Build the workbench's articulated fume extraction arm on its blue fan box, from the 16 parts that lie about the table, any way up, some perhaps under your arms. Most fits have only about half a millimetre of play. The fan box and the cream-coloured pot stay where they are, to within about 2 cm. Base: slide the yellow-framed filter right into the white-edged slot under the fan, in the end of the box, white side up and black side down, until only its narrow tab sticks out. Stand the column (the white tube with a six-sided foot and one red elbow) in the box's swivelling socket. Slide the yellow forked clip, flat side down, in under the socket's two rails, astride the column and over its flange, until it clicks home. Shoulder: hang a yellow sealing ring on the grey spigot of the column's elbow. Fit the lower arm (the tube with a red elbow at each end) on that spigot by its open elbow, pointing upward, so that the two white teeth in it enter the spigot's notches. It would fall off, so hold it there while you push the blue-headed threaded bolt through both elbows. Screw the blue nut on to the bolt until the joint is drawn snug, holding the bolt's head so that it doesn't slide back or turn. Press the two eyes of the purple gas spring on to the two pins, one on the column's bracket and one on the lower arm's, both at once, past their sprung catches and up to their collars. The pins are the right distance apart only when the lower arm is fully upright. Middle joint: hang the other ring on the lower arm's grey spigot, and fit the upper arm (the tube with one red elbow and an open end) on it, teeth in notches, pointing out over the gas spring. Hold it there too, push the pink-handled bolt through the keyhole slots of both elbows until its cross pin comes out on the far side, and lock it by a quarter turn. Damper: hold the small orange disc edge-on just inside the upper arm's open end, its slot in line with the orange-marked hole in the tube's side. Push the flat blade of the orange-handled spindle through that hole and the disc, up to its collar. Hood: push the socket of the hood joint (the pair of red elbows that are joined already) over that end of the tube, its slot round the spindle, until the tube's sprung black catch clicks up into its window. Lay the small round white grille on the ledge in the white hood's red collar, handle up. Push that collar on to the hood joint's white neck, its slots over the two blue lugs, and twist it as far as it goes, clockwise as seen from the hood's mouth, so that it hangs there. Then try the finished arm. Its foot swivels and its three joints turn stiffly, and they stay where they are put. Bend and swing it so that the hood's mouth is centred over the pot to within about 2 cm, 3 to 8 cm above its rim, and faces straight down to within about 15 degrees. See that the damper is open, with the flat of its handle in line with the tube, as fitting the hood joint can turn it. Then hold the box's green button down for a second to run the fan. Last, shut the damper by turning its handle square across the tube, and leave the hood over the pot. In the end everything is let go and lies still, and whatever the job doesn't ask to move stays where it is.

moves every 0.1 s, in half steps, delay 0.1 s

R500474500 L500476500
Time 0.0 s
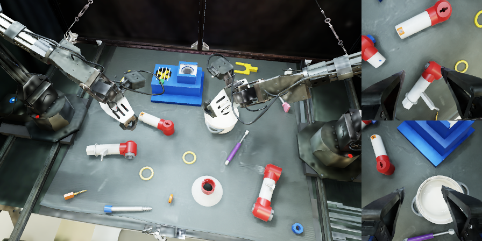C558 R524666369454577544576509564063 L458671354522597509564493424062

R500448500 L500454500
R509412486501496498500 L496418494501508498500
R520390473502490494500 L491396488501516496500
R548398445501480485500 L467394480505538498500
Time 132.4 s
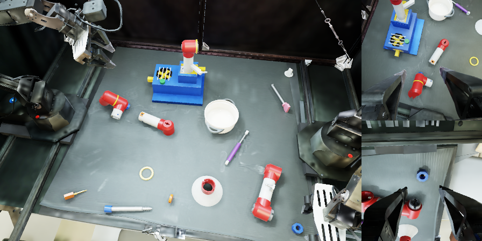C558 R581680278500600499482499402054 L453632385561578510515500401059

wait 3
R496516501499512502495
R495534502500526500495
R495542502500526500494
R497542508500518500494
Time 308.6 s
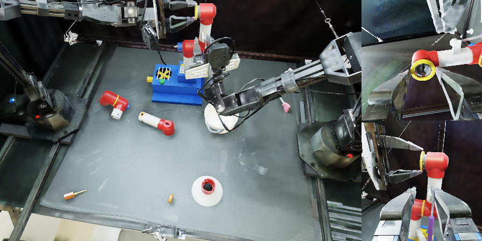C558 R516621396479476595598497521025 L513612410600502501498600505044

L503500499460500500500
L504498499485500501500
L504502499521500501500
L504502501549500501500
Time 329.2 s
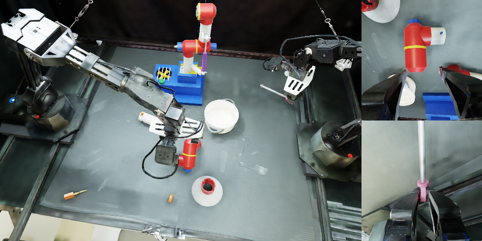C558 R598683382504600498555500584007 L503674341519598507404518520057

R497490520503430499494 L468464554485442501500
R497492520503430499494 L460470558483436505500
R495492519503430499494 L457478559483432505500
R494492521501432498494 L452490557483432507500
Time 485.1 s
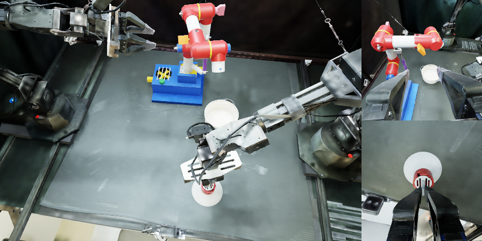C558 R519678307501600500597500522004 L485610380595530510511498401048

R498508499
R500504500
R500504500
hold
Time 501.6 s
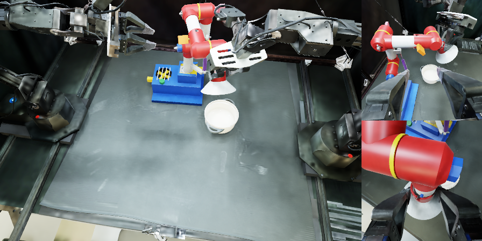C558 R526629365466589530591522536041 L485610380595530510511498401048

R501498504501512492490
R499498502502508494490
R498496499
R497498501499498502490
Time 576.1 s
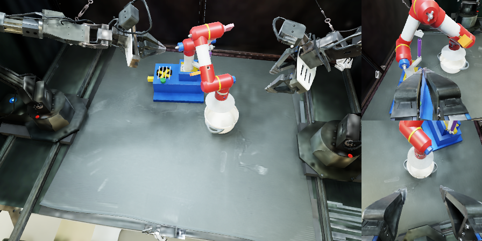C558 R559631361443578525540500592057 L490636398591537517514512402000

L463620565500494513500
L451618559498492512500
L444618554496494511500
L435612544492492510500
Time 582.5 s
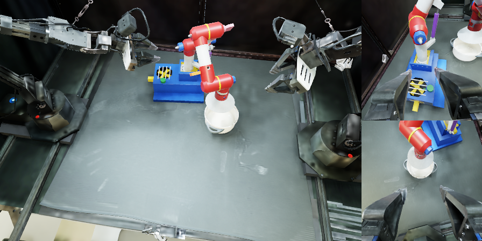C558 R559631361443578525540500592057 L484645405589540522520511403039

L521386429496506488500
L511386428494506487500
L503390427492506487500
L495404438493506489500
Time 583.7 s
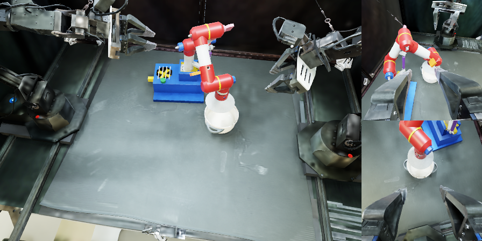C558 R559631361443578525540500592057 L485612380595530510511498401039

L501492503
L501494503
L501496503
hold
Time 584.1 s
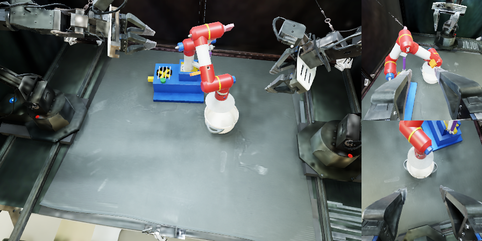C558 R559631361443578525540500592057 L485611380595530511512498401039

hold
hold
hold
hold
hold
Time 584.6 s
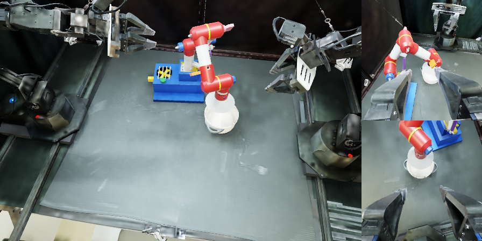C558 R559631361443578525540500592057 L485610380595530510511498401039

hold
hold
hold
hold
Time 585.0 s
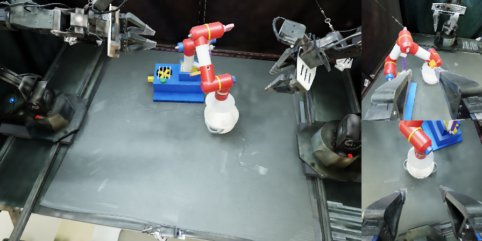C558 R559631361443578525540500592057 L485610380595530510511498401039

hold
hold
hold
hold
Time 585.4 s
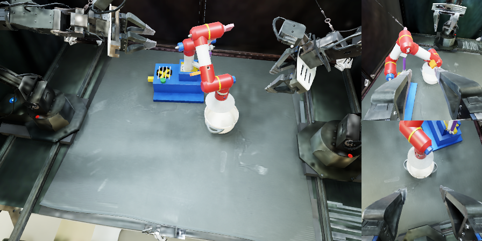C558 R559631361443578525540500592057 L485610380595530510511498401039

done
